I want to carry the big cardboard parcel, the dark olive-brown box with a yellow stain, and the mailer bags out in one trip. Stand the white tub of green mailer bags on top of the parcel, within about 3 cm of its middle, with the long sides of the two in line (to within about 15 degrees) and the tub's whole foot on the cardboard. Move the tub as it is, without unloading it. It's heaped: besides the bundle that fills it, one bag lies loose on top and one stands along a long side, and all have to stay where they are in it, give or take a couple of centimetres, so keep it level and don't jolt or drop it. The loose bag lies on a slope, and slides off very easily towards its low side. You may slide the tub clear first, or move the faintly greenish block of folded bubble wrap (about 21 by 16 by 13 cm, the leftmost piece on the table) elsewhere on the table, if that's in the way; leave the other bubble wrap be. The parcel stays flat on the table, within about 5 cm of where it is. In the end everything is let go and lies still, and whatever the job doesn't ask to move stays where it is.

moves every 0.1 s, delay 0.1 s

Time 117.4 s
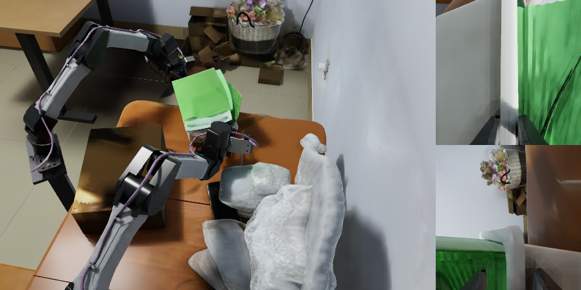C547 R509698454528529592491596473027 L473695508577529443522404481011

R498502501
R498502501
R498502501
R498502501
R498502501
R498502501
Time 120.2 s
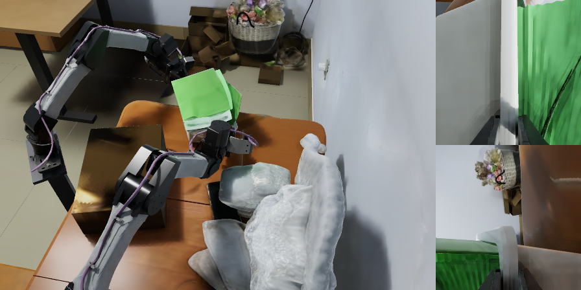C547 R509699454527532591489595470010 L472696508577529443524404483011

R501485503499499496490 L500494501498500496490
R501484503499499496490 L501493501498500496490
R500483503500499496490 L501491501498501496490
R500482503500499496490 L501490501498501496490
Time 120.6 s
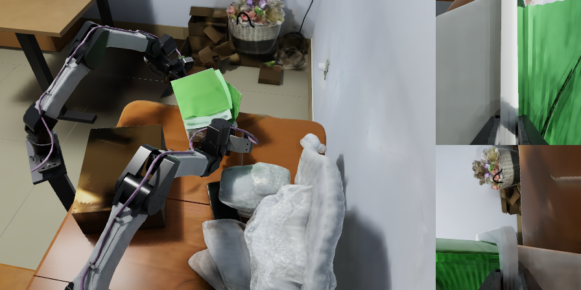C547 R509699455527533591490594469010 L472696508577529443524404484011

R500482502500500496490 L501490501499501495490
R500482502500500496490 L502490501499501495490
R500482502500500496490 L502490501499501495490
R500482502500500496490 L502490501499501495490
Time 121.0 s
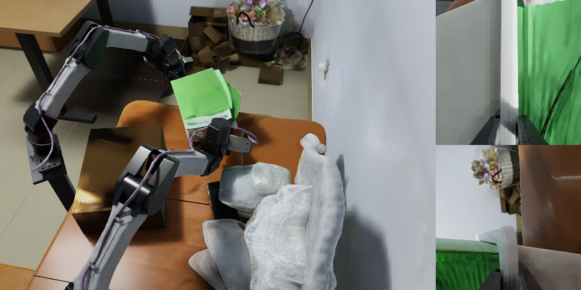C547 R509699455527533590490594468010 L472696508577529443524404484011

R500482502500500496490 L502490500499501495490
R501482502500500496490 L502490500499501495490
R501483501500500496490 L502490500499501496490
R501484501501500496490 L502490500499501495490
R501485501501500496490 L503491499500501495490
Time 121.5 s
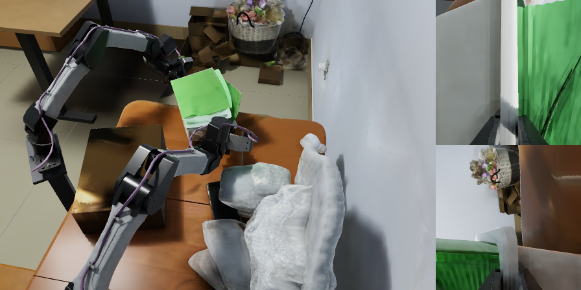C547 R508698455527535590490594467010 L471696508577528443524404486011

R501487501502500497490 L503492500500501496490
R501490501502499498490 L502493500500501497490
R500494501 L502495499
R500495501 L502496499
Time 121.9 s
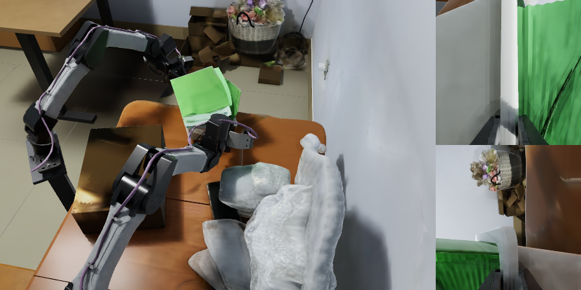C547 R509696455528534590492594466010 L472695508578526443522403486011

R500495501 L502496499
R501495501 L501496499
R501495501 L501496499
R501496501 L501496499
R501496501 L501497499
R501497501 L501497499
R500498500 L500498499
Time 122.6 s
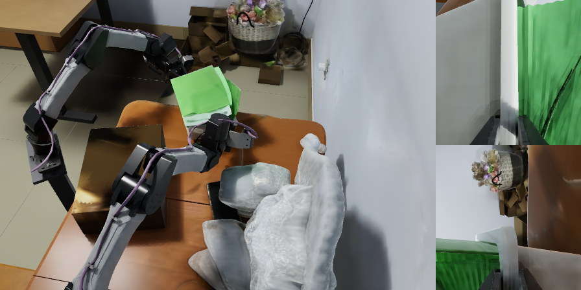C547 R509695455528534590493594467010 L472694509578526443521403485011

hold
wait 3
R500495500 L500496499
R500491500 L500492499
R500484501 L500485499
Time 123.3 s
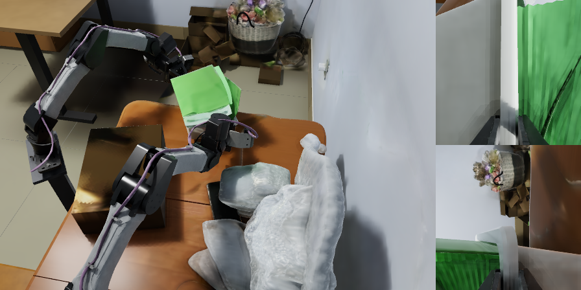C547 R509694455528533590494594467010 L472693509578525443520403485011

R500477501500500500490 L501480500
R500469501 L500472499
R500462500 L500466499499500500490
R498455499 L498458498
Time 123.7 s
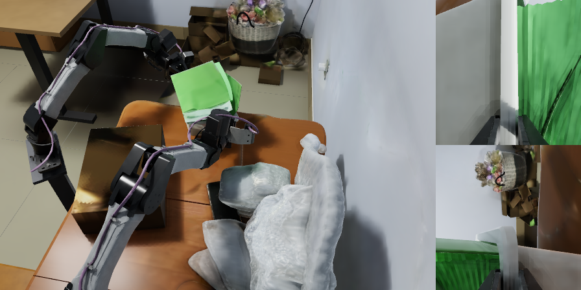C547 R509689455529533590494594468010 L473689509578524442520403485011

R497450498 L497452496
R492449492499500501490 L492450491
R488449487 L488451486499499501490
R481461477 L483462477
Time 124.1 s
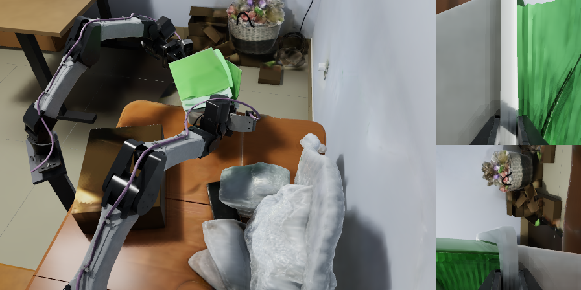C547 R509677455529532590496595468010 L472676508578523442518403485011

R476475470498502502490 L478475471499500503490
R477493472498503504490 L481491474499501504490
R478503471498503503490 L482502474499501504490
R476510471498503504490 L479509473499500504490
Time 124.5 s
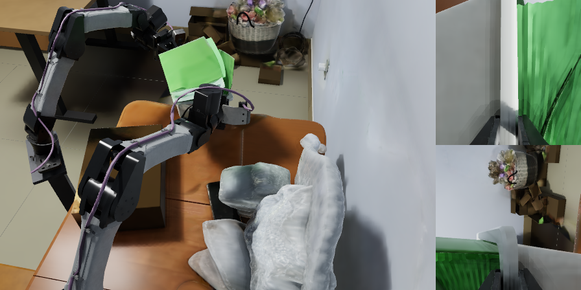C547 R503661446529531591498595469010 L466661499578521440515402486011

R475513471498503504490 L478510472500500504490
R475508469499503502490 L478504472502500503490
R475505469500503501490 L479501471503500502490
R476508470500503501490 L479504472503499502490
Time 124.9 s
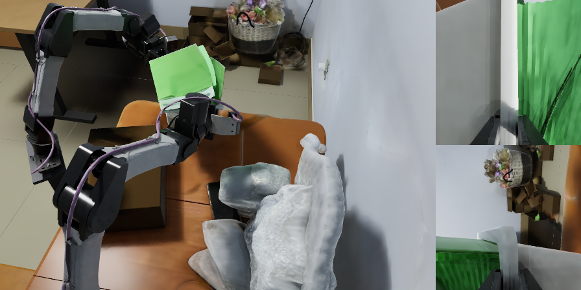C547 R496661437529533590496594467010 L460662491576521439517402488010

R476510469500503502490 L479507471502499502490
R476512468499503502490 L480509471502500502490
R477513470499504502490 L482510473502500503490
R476513469499504502490 L481509472502500503490
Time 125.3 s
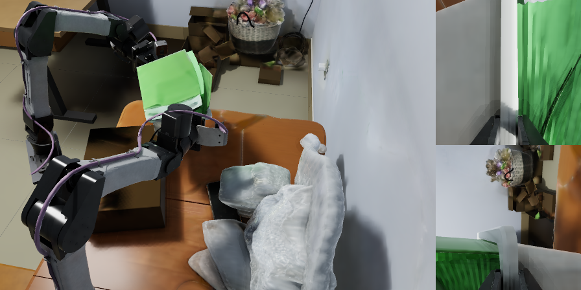C547 R486660424531531590496595468010 L451661478576521438516402487010

R475513468499503502490 L479510472502499503490
R476515470499503503490 L480511473501499503490
R476515469498503503490 L480512472501499504490
R476516468498504503490 L481513472501499504490
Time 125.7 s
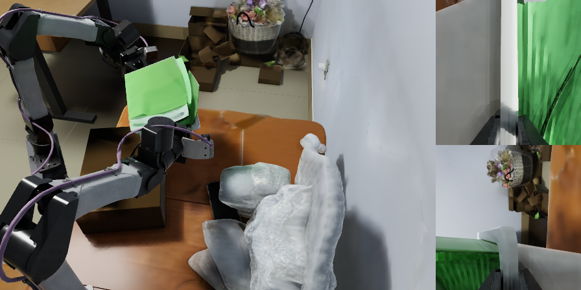C547 R478659413533530590497595469010 L444660468575520437514402486010

R477518470498504504490 L481514473501499504490
R477518469498504504490 L481514472501499504490
R477518468498503504490 L481515472501499505490
R478519469497503504490 L482516473500499505490
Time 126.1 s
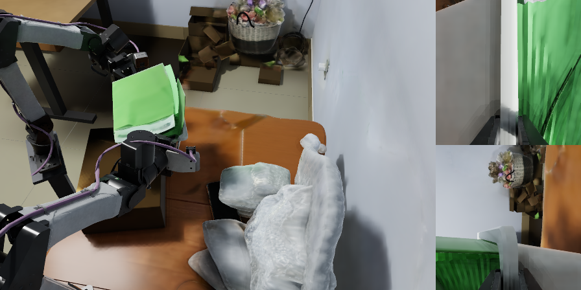C547 R470659403534529589498595470010 L437659458574520436513402485010

R477520468497503505490 L481516472500499505490
R477521469497503505490 L481517473500498506490
R479521473497503505490 L484518477500498506490
R482522477497503505490 L487518481501497506490
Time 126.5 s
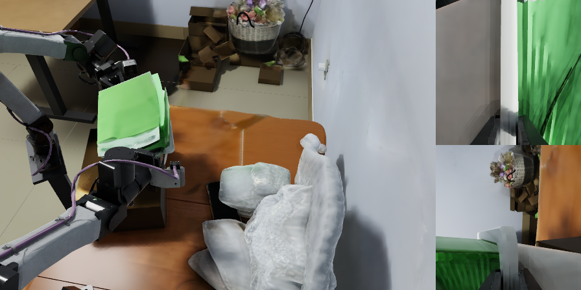C547 R464659393535528589499596471010 L431659448573519434511402484010

R486522481496503505490 L490519485500497506490
R488523484496503506490 L492520488500497507490
R492522489496503506490 L496519493500496507490
R494522492496503505490 L498519495500496506490
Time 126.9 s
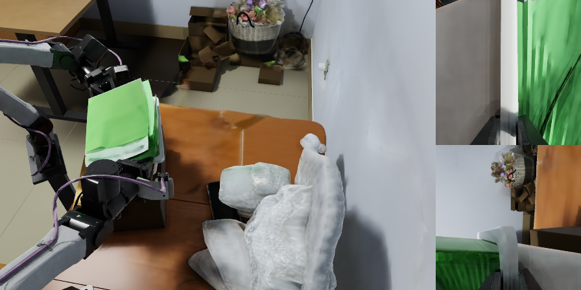C547 R457659385536527589499596472010 L425660440572519434510402483010

R494523493496503505490 L498520497500496506490
R495523494497503505490 L498520497501496505490
R495522494497503505490 L499519498501496505490
R497522496497502505490 L500519499501496506490
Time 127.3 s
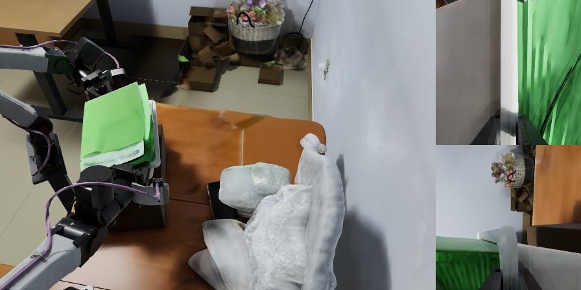C547 R455660382537526589500596472010 L423661438572518434509402483010

R497523497497503504490 L501519501501496505490
R498524498497503504490 L502521501501496505490
R498524499497503504490 L502521502501496504490
R500520500497502504490 L503518504501496504490
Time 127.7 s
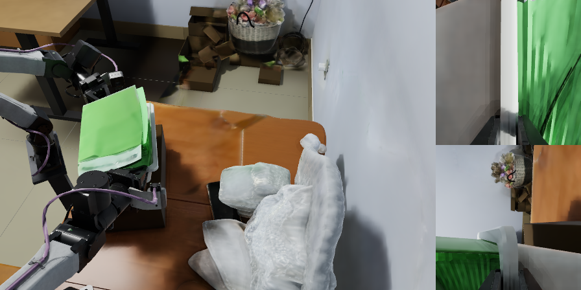C547 R454662381537526589500596472010 L422662436572518433509402483010

R501518501497502504490 L504515505501496504490
R501517502497502504490 L505513505502496504490
R501517502497502504490 L505513505502496504490
R501517502497502504490 L505513505501496504490
R501517502497502504490 L505513505501496504490
R501517502497502504490 L504514505501496504490
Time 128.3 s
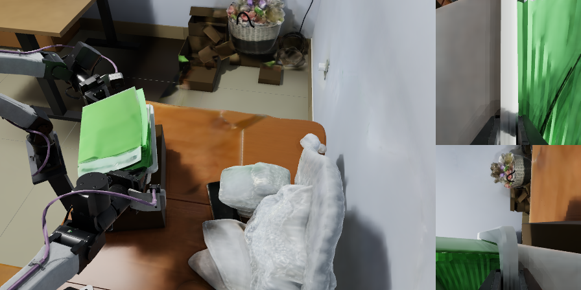C547 R454663380537526589500596472010 L422663436572518433509402483010

R500517502497502504490 L504514505501496505490
R500517502497502504490 L504514505501496505490
R501520501497502504507 L504516505501496505507
R501522501497502504500 L504519506501496505500
R501525500497502505500 L504522507501496505500
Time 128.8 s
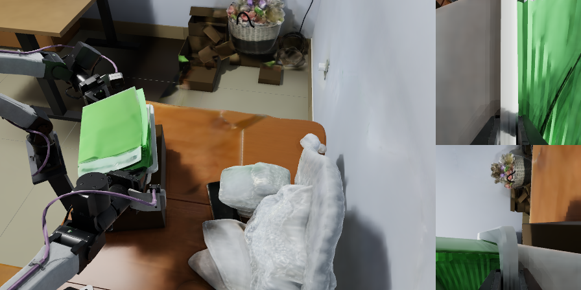C547 R454663380537526589500596472010 L422663436572518433509402483010

R501528500497502505500 L504524507501496506500
R502526501497502505500 L505523507501496506500
R502526501496502505500 L505523508501496506500
R502526500496502505500 L505524508501495506500
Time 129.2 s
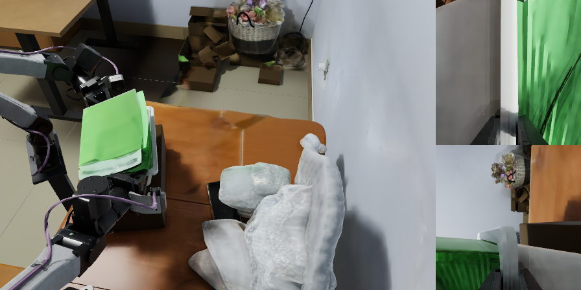C547 R454665380537525589500596473010 L422665436572519433509402483010

R502525500496502505500 L504523508501495506500
R502526500496502505500 L504524508501495505500
R502526500496502505500 L505524509501495505500
R502524500496502505500 L505522509501495505500
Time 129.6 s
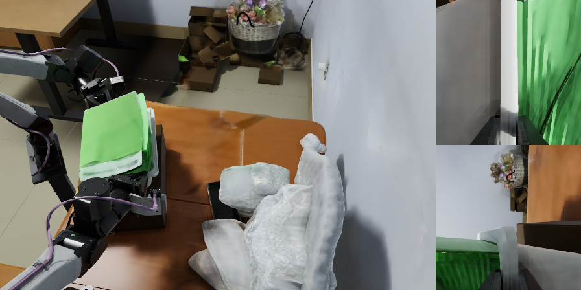C547 R454667380537526589499596473010 L422667436572519433510402483010

R502521500497502504500 L505519509501495505500
R502519500497502504500 L504517508501495505500
R502519500497502504500 L504517508501495505500
R502519500496502504500 L504517508501495505500
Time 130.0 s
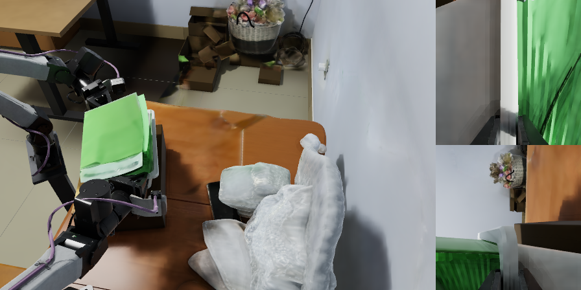C547 R454668380537526589499596473010 L422668436572519433510402483010

R502519500496502504500 L504517508501495505500
R502516500497502504500 L504515508501495505500
R501511499498501503500 L504510508502496503500
R500511498498501503500 L503509507501496504500
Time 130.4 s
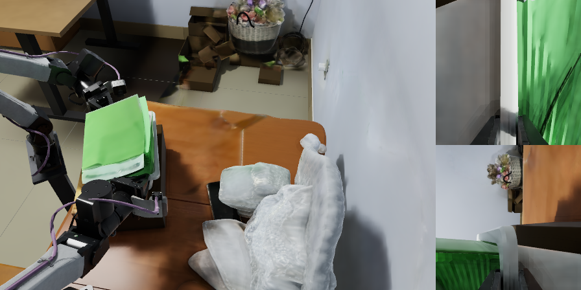C547 R454670380538527589498596472010 L422670436572519433511402483010

R500511498497501503500 L502509506501496504500
R500510498497501503500 L501508505501496504500
R500510498497501503500 L501508504501497504500
R500509498497500502500 L501508503501497504500
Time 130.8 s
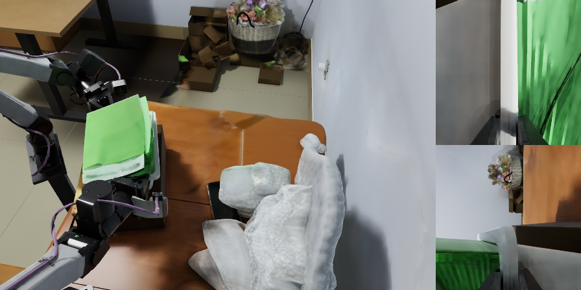C547 R454670380538527589497596472010 L422670436572519433510402483010

R500509498497500502500 L501507503501497504500
R500508498497500502500 L500507503501498504500
R499508498497500501500 L500506502501498503500
R499508498497500501500 L500506502501498503500
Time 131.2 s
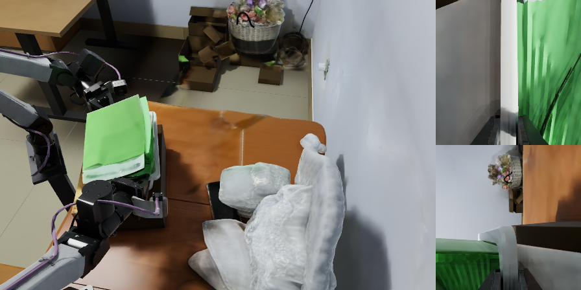C547 R454670380538527589497596472010 L422670436572519433511402483010

R500508498497500501500 L500506502501498503500
R500508498497500501500 L500506502501498503500
R500507498497500501500 L500506502500498503500
R499507498497500501500 L500505502500498503500
R499507498 L500505502500498503500
R499507498497500501500 L500505502500498503500
R500507498 L500505502500498503500
R500506498 L500505502500498503500
R499506498497500499500 L500505502500498502500
R498505498 L499505502501498501500
R498505498498500497500 L498506501501498500500
R497504498498500496500 L497506501501498499500
R497504498499500495500 L497506501501498498500
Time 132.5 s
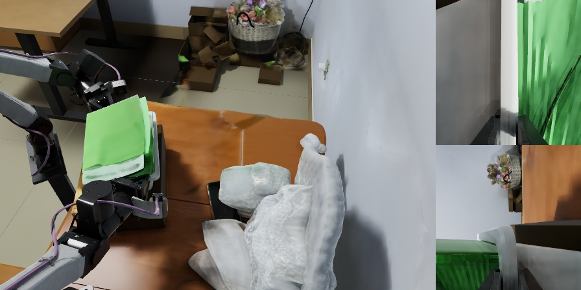C547 R454671380537527589496596472011 L422670436572519434510402482010

R497503498499501494500 L497506501500498498500
R497503498499501494500 L497506501500498498500
R498503498499501495500 L498505502499499498500
R498503498499500495500 L498505501
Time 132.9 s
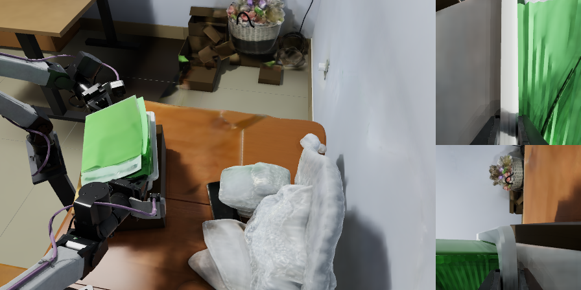C547 R453671380539525589500596473011 L421671436574518435506402480011

R498503498499500495500 L498505501499499499500
R498503498499500495500 L497504501
R498503498499500495500 L497505501
R498504498499500495500 L497505501499499499500
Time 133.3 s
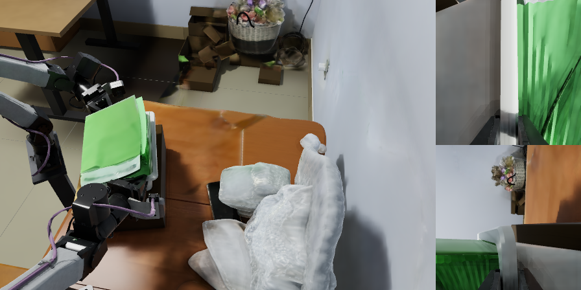C547 R453670380539524589501596474011 L421671436574517435504402480011

R498504498498500495500 L497505501
R499504498498500495500 L497505501
R499504498498500496500 L497505501
R499504498498500497500 L497505501
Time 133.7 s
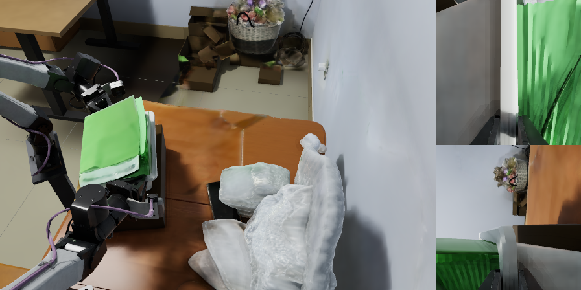C547 R452670380540522589503597475011 L421671436574516435503402480011

R500504498498500498500 L497505501
R500504499498500498500 L498505501
R500504499 L498505501
R500504499 L498505501
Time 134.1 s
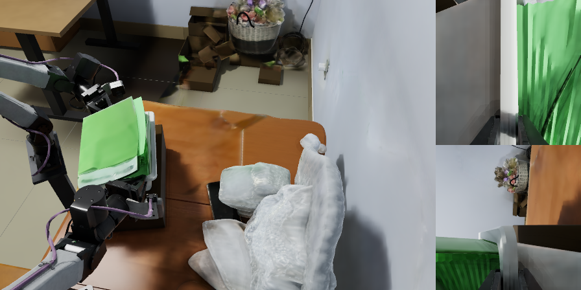C547 R452670380540522589504597475010 L421671436574515435503402480011

R500504499 L497505501
R500504499 L497505501
R500504499 L497505501
R500501499499500500514 L499500500500499500527
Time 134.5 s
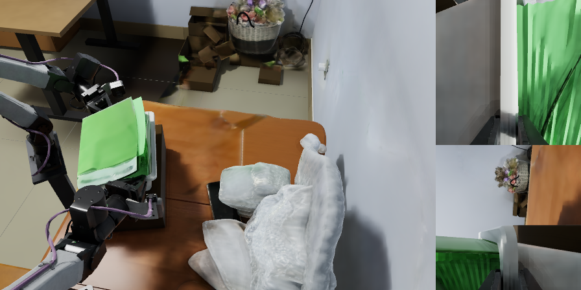C547 R452670380540521589505597475010 L421671436574515435503402480011

R500499498500500500513 L500495500500500500527
R501497497501500500508 L499491500499501499516
R501491497 L498484498498504496500
R503490491 L495483504498502495500
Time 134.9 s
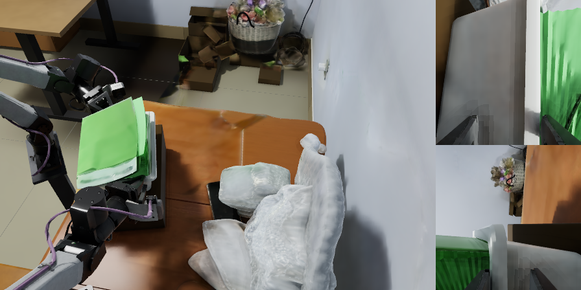C547 R452672379539523589505596473023 L422674437576520438509403479037

R506490485 L493483511499499494500
R508488476 L490481522499494494500
R510486470 L488478527499492493500
R508484480503501499500 L491475516498497491500
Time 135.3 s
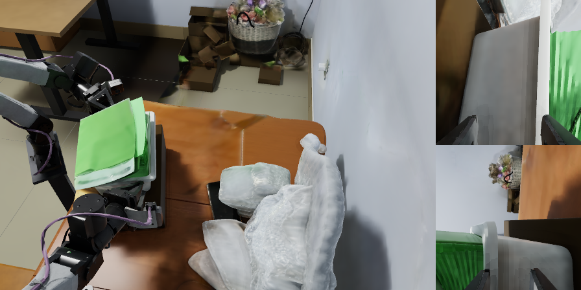C547 R451672375538525589504596472023 L421675443580523445513403479038

R506471482505500498500 L494462512499498489500
R505463481505499498500 L496453513499497489500
R506447482507499497500 L498443514499496488500
R506432487511499495500 L500441509499497489500
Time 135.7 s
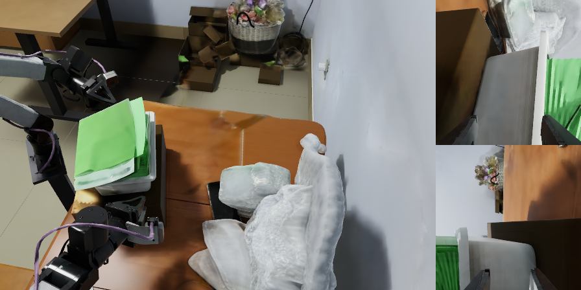C547 R454674364539531587500594466023 L418672453587525458518404479038

R502442496510498495500 L499454498497501490500
R501458499509498495500 L499465494496504491500
R501465501509499495500 L499473492496506491500
R503461502511500493500 L499474492497507491500
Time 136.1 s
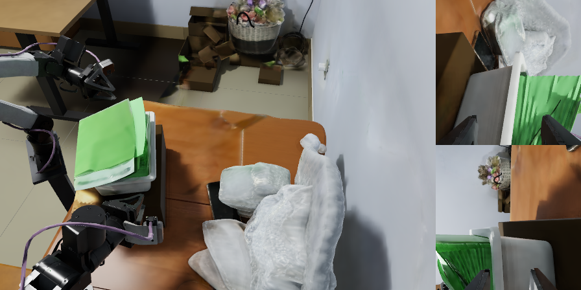C547 R454667362537532587499594466023 L419665456590524464518404480038

R505457503512501492500 L499474491499507490500
R506455503513502492500 L499474491499508490500
R506458503513502492500 L499475491500508490500
R505466503511502494500 L499477491500508490500
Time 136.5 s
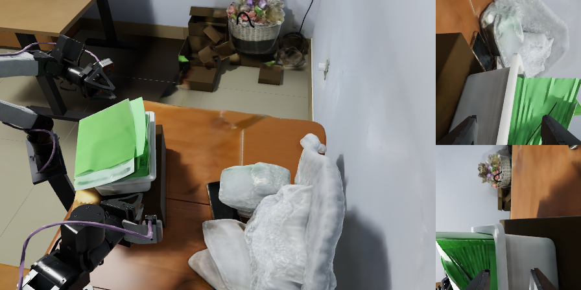C547 R454665362537530588500595467023 L419664456591523465518403482038

R504478502508501496500 L498484490499507492500
R503487502505501497500 L498489490498506494500
R502492501503501498500 L498493492498505496500
R500497501 L499497494498504498500
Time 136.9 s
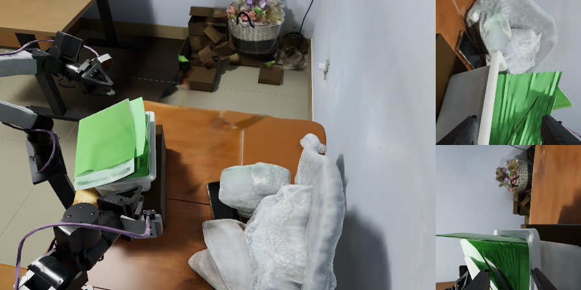C547 R455658362539522589504597474023 L419659455590518461511403480038

L499500496
L500501498
L500502499
R499502500 L500502500
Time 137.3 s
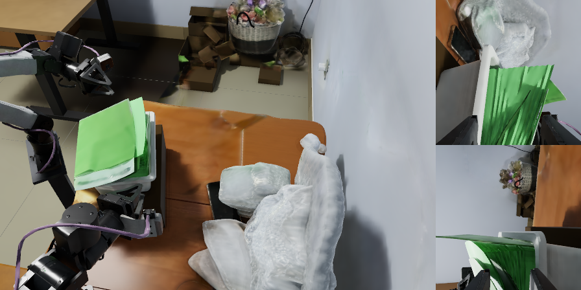C547 R455657362540520589505597476023 L418658454590516459508402481038

R499502500 L500502500
R500502500
R500502500
hold
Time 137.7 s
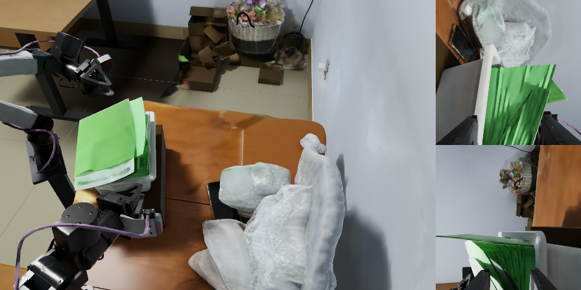C547 R455657362540520589505597476023 L418659454589516458509402482038

hold
hold
hold
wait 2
L502495497502500500540
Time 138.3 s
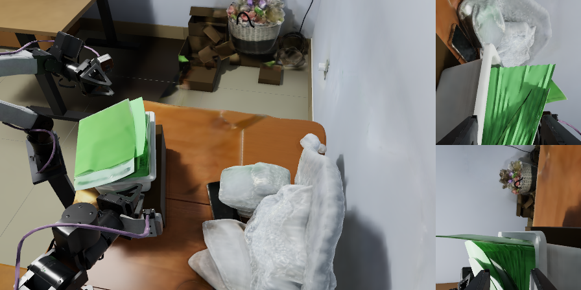C547 R455657362540520589505597476023 L418659454589516458509402482038

L504490494503501501540
L506477484506502503533
L508467474508503505513
L504462461509504509507
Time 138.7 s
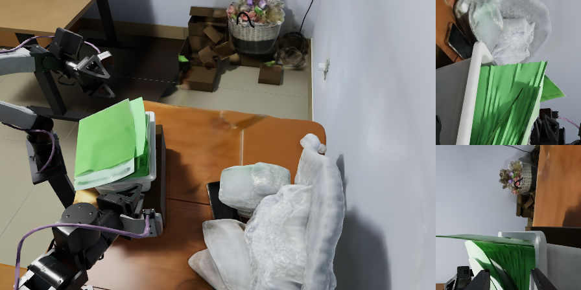C547 R455657362540520589505597476023 L420654450588518456508403477086

L500465455508503512500
L494478457506501516500
L489492463504499518500
L487500469503497520500
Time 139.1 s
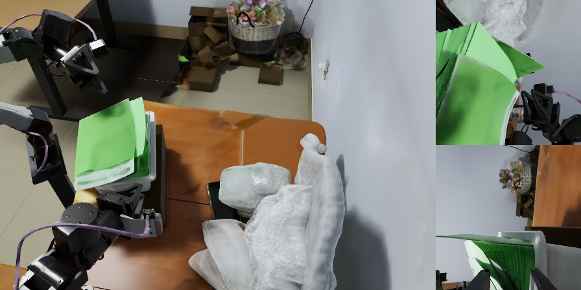C547 R455657362540521589505597475023 L420638433581527448508407463089

L482507471505497522500
L479510472508497523500
L482513482508496520500
L481520487511495521500
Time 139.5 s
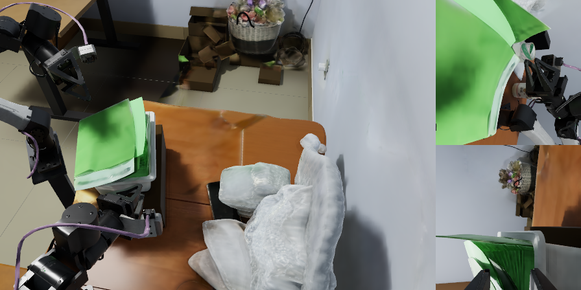C547 R455657362540521589505597475023 L413635419571543445519412456089

L480527490513495523500
L479530489517498523500
L479532493520498522500
L482534499523497519500
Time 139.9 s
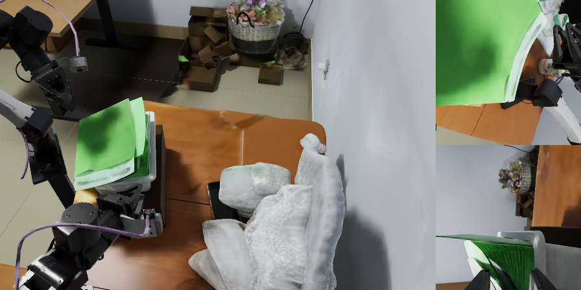C547 R455657362540521589505597475023 L406640411558562447531423444089

L484534502524497516500
L487533505526497513500
L489530507527498510500
L492528507528499507500
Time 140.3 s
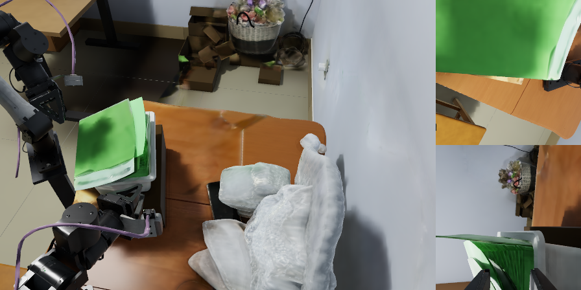C547 R455658362540521589505597475023 L399649406542581459536443426089

L494526507528499504500
L497525507529500501500
L499523507528501498500
L501522506528502496500
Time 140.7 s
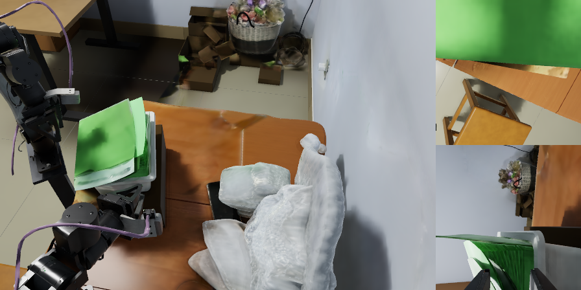C547 R455658362540521589505597475023 L396657403533592479532468411089

L503521504528503494500
L506522503526503493500
L508522504522502493500
L509519506518501493500
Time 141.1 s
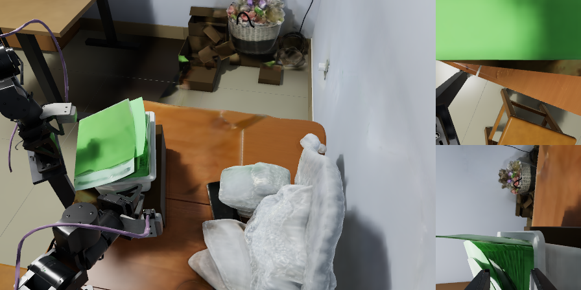C547 R455658362540521589505597475023 L395664400534594497522489403089

L508514508513499494500
L509512506510499494500
L509511506508498495500
L508512506508498496500
